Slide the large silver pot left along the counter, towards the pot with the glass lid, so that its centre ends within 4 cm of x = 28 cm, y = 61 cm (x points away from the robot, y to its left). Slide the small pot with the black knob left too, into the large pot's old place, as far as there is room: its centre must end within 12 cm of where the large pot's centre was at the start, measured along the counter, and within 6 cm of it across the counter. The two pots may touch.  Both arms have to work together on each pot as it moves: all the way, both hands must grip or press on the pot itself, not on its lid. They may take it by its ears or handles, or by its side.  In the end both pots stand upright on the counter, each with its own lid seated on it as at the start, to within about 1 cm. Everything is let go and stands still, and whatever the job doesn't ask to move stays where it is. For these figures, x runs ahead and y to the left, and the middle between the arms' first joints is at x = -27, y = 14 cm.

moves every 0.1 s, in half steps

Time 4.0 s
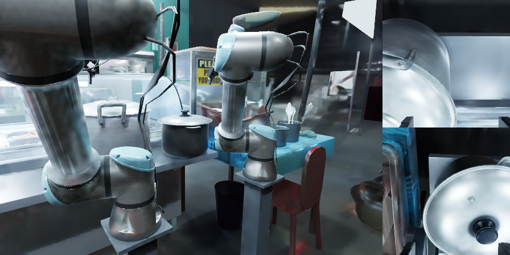C512 R530505568469588536422498438087 L388504458472588538419500441087

R486508495500502503460 L504500501497506500460
R472516487498506506460 L506502502497512500460
R442534474498512513460 L514504505493526502460
R414550461496518519490 L521504508490538503490
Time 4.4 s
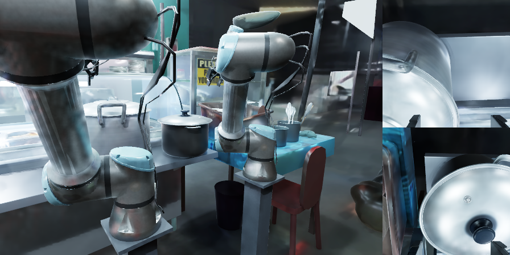C512 R527506566468587536420496440067 L389504458473588538416499445067

R380570443494526528460 L529506511486554505467
R352586430494530535460 L536508512484566505483
R334598419492534541460 L542510514481576506495
R322606411491536546460 L544510515481582506495
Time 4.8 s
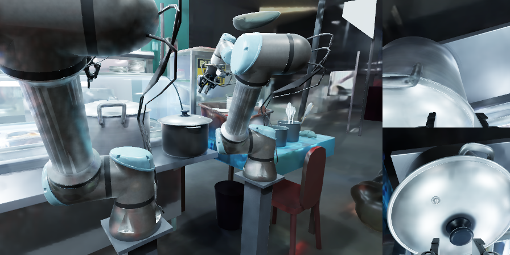C512 R510516559461583539415483450031 L393505460482591538405494469043

R317610404489536549461 L545512516481586506500
R315612400488536553475 L545512516481588506500
R316618399486536556489 L548514516481590506500
R318622400484536558493 L548514516481592506500
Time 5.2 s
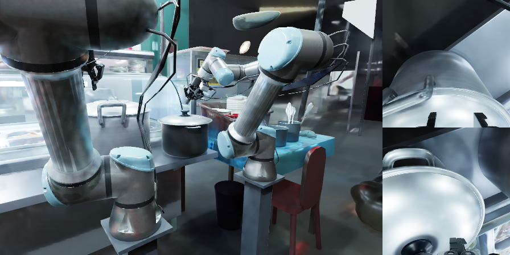C512 R488530548450576542414463464001 L399507462493593535401490505042

R324630405480536560500 L548514516481596506500
R332636411479538562500 L548514516479598505500
R346644426478538561500 L548514516480598503500
R361652439478538561500 L548514516480598503500
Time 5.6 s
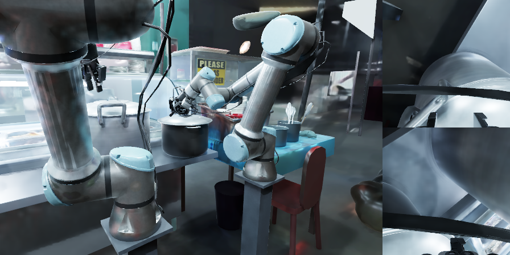C512 R467546539439565545422440481000 L404509463504596527411491545042

R377660458477540558500 L546514515483596502500
R392668475477540558500 L546514515484594501500
R411666489479540555500 L543514512484590501500
R424664498481538553500 L540512513486584499500
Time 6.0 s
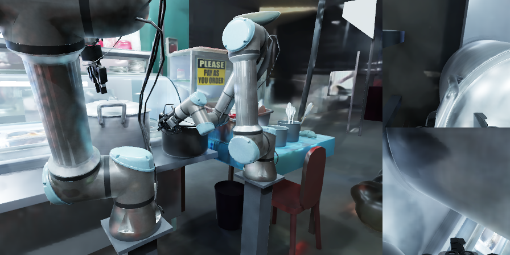C512 R453565536433554551437422499000 L410511465512598517435494576042

R441648506483532547500 L534510511487574500500
R451632509486528542500 L530508510488564499500
R464604508489522534500 L522506507491550498500
R474582508493516527500 L518504506494540498500
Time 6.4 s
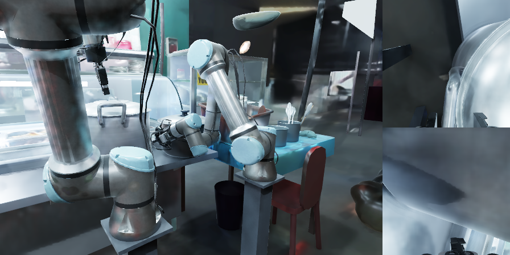C512 R446581537431545556452413511000 L414512466516598508459499591042

R484554505494510518500 L512502504496526499500
R490532503497506510500 L508502503498516499500
R494518501498504506500 L503500502500508500500
R497508500
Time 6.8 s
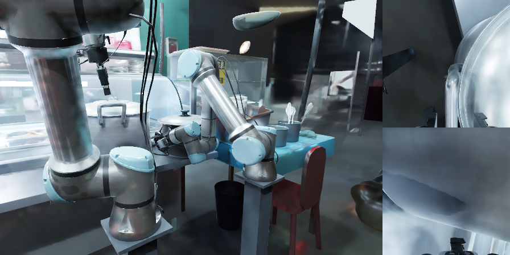C512 R445586537430542558458410515000 L415513466517598506467500594042

R497504500
hold
hold
hold
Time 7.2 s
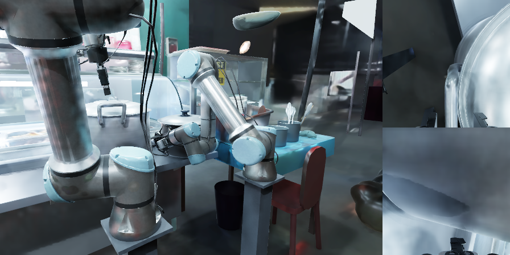C512 R444587537430542558459410515000 L415513466517598506467500594042

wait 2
L503506500
L504512501
R498500499 L507526500
R496500495 L511540498
R495500494 L513548500
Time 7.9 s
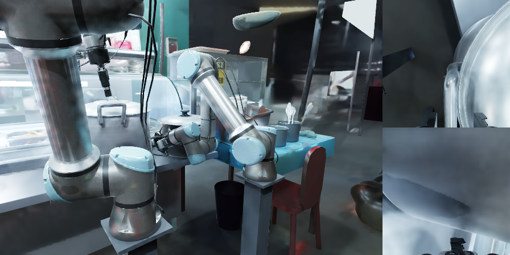C512 R444587537430542558458410515000 L415515467516598506467500595042

R492500494 L513554500
R490500493 L513554500
R490500493 L512552501
R490500493 L510546500499498502488
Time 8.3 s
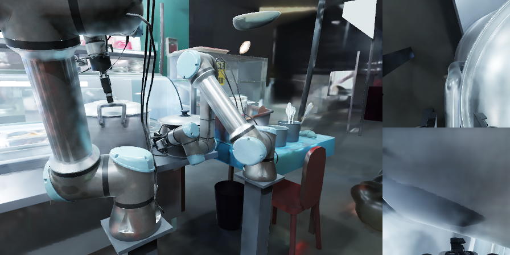C512 R443587536430542558458410515000 L417521467516598506467500595042

R492500494 L507540500499498502488
R494500495 L506530499499498502482
R495500496 L504524498500498500482
L501516498498500499467
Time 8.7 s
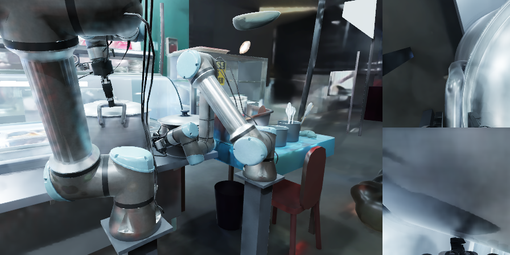C512 R442587536430542558458410515000 L418525467516599506467499594028

L501512498498500499470
L501508498498500499475
L501508498498500499476
L500506500500500500488
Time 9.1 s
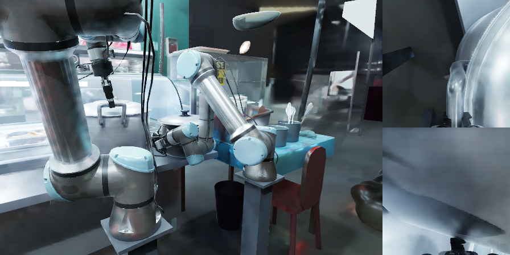C512 R442587535430542558458410515000 L418525467516598506467500594013

L498506499500500500488
L498506499500500500488
L498506499
L498506499
L498506499
R497500498 L497502498
R491500496 L494498495
R483500490 L484498491
R475500484 L480498487
R468500479 L471500481
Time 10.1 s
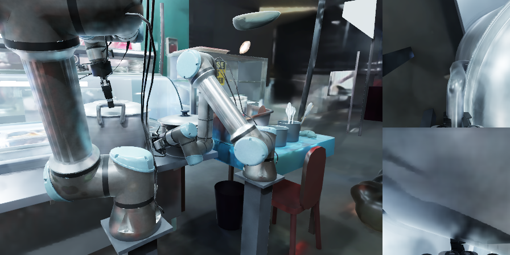C512 R441587535430542558458410515000 L417525466517598506467500594013

R462500474 L467500478
R459500472 L465500477
R457500471 L462500474
R455500469 L459500472
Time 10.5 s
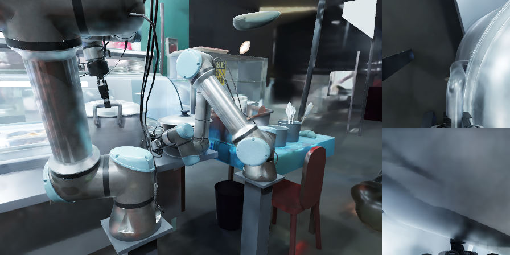C512 R437587533431542560458410515000 L414525465516599506467500594013

R452500464 L448500466
R453502463 L440500463
R456502465 L443500463
R460502470 L448500466
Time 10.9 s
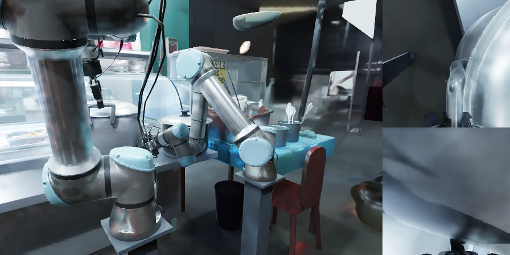C512 R432587529430542558459410515000 L408525461517598506467500594013

R459502472 L452500467
R459502472 L455500469
R457502471 L454500468
R456502465 L445500464
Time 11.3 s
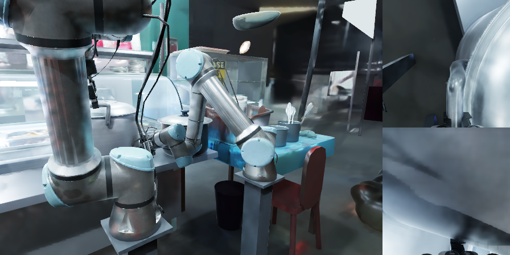C512 R428587527431542559459410515000 L404525458517598506467500595013

R453502465 L445500464
R452502467 L451500466
R454502468 L455500469
R455502469 L457500471
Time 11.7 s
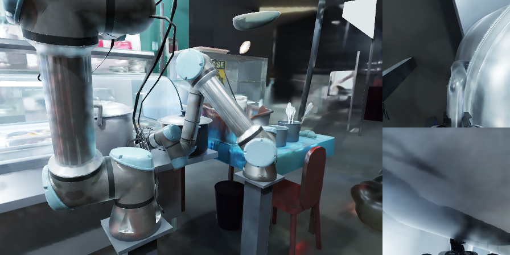C512 R423587523431542558458410515000 L398525454517598506467500594013

R457502471 L459500472
R457502471 L459500472
R458502469 L459500472
R455502464 L449502467
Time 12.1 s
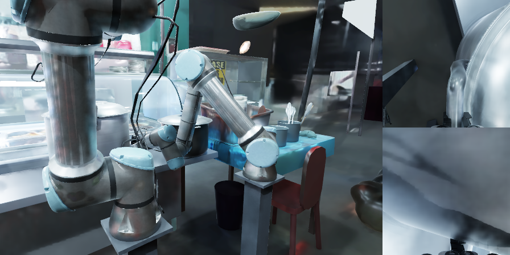C512 R418587521431542559459410515000 L394525452516598506467500594013

R456500465 L449502467
R457500468 L452502467
R458500469 L454502468
R457502471 L457500468
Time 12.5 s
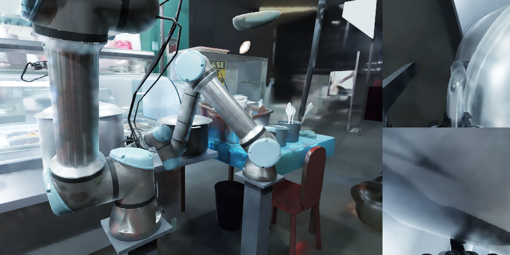C512 R413587517430542558458410515000 L388525448517598506467500594013

R459502472 L458500469
R459502472 L460500470
R459502472 L459500472
R457502471 L460500473
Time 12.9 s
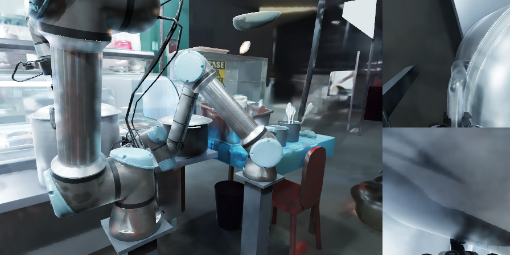C512 R408587514430542558458410515000 L384525445517598506467500594013

R458502469 L459500472
R458502469 L460500473
R458502469 L460500473
R458502469 L460502473
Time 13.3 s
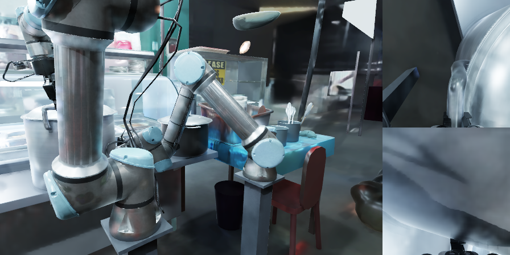C512 R404587511431542559458410515000 L379525442516598506467500594013

R458502469 L459502472
R457502468 L455502469
R455502464 L446502465
R456502465 L446502465
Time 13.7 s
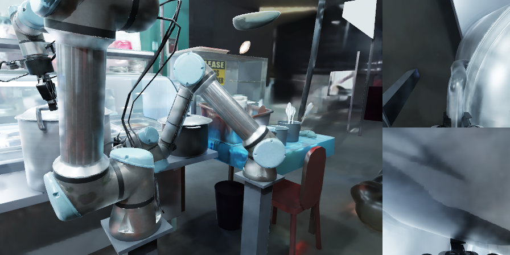C512 R400587509431542559459410515000 L375525440517598506467500595013

R449502465 L449502465
R449502462 L455502467
R452502464 L458502469
R453502465 L458502469
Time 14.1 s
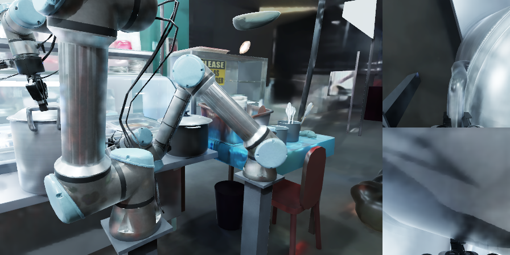C512 R395587506431542559458410515000 L370525436516599506467500594013

R456502465 L457502471
R454502461 L446502465
R454502458 L435502460
R446502455 L425502454
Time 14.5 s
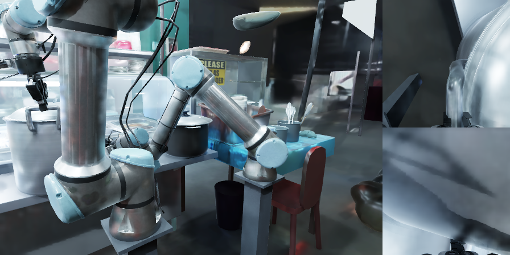C512 R392587504431542559459410515000 L369525435516599505467500594013

R445502449499494502500 L414502448
R443502456 L426502452
R450502460 L444502461
R460502463 L447502463
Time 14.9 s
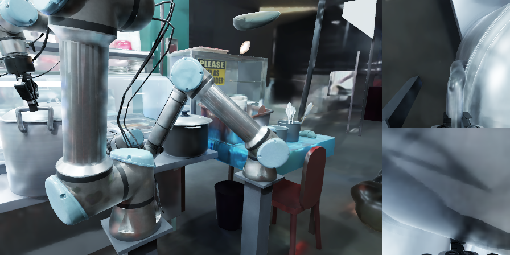C512 R387587501431542559459410515000 L364525432516599506467500595013

R466502465 L445502464
R471498471 L451500466500498500524
R479492475 L451498466500498500524
R496478482 L446480465501498498524
